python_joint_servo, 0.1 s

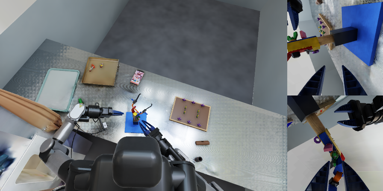R joints 17 -44 35 -129 -30 -11 107, 313 -41 196, 73 68 0, -59 63 51, 23. L joints -31 56 -31 -81 -50 -62 98, 392 106 131, 8 -92 -39, 7 39 -92, 32. Camera 30 -36 1193, 43 -1 -90, 1 -100 2
right.servo_j([0.290, -0.762, 0.608, -2.252, -0.517, -0.191, 1.867])
right.gripper.move(0.023)
left.servo_j([-0.540, 0.977, -0.546, -1.421, -0.870, -1.087, 1.713])
left.gripper.move(0.032)

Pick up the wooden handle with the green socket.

right.gripper.move(0.021)
left.servo_j([-0.632, 1.084, -0.650, -1.432, -1.014, -1.074, 1.550])
left.gripper.move(0.040)
